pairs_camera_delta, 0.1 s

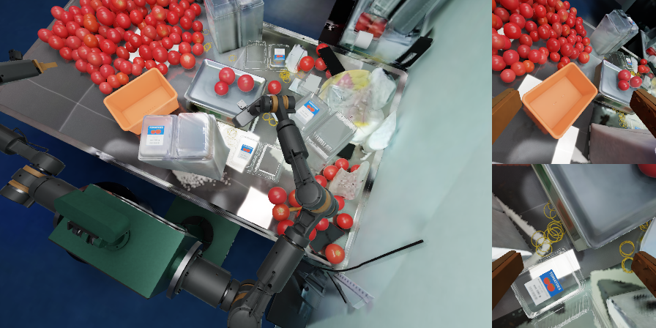R -5 -201 957, -23 -8 97, 77 -62 13, 71. L -637 -307 731, 39 -51 77, 90 2 -44, 72. Camera 1080, -1 -26 -96

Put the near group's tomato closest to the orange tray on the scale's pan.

R: position x=+30 y=+54 z=-16 rotation rx=-4.3 ry=+2.6 rz=-2.1 grip=+1 | L: position x=+0 y=+0 z=+0 rotation rx=-0.1 ry=+0.1 rz=+0.0
